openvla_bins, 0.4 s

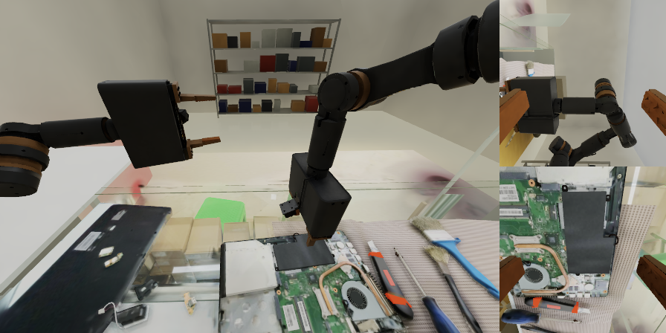R 121 132 384, 2 83 56, -12 -55 82, 72. L -73 -87 321, 96 -15 22, 0 -83 -56, 72. Base. Camera 485, 0 -82 -57

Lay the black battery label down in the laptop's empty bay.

127 122 126 130 127 129 255 128 128 128 128 128 128 255 128 128 128
